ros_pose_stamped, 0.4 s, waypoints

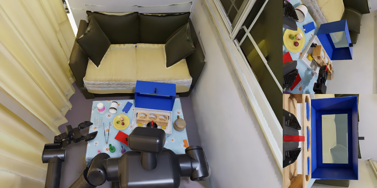R 406 -76 96, 98 -16 -16, -16 -99 -2, 12. L 330 346 248, 50 -79 -35, -85 -53 0, 65. Camera -143 45 1392, 54 -3 -84, -5 -100 1
right_pose: {position: {x: 0.4057, y: -0.0761, z: 0.0958}, orientation: {x: 0.757, y: -0.069, z: 0.648, w: 0.045}}
right_gripper: {position: 0.0122}
left_pose: {position: {x: 0.3296, y: 0.3459, z: 0.2485}, orientation: {x: 0.720, y: -0.396, z: 0.499, w: 0.277}}
left_gripper: {position: 0.0648}

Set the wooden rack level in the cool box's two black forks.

right_pose: {position: {x: 0.4002, y: -0.0744, z: 0.0839}, orientation: {x: 0.761, y: -0.061, z: 0.645, w: 0.046}}
right_gripper: {position: 0.0056}
left_pose: {position: {x: 0.3297, y: 0.3460, z: 0.2487}, orientation: {x: 0.719, y: -0.396, z: 0.499, w: 0.277}}
left_gripper: {position: 0.0655}
